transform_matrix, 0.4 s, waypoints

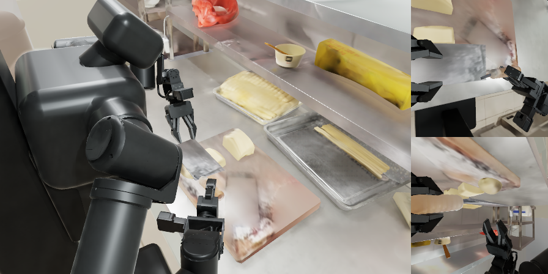R 236 -75 137, 58 81 -11, 3 12 99, 29. L 248 129 177, -2 -53 -85, -100 3 0, 41. Camera -68 -596 818, 37 68 -63, 88 -47 0
right matrix: -0.813 0.032 0.581 0.236 0.581 0.117 0.806 -0.075 -0.042 0.993 -0.113 0.137; gripper: 0.029
left matrix: -0.031 -0.999 -0.016 0.248 -0.848 0.035 -0.528 0.129 0.529 -0.003 -0.849 0.177; gripper: 0.041

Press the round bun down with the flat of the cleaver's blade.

right matrix: -0.819 0.025 0.573 0.230 0.572 0.110 0.813 -0.058 -0.043 0.994 -0.104 0.139; gripper: 0.000
left matrix: -0.034 -0.999 -0.014 0.248 -0.849 0.036 -0.527 0.129 0.527 -0.006 -0.850 0.177; gripper: 0.040
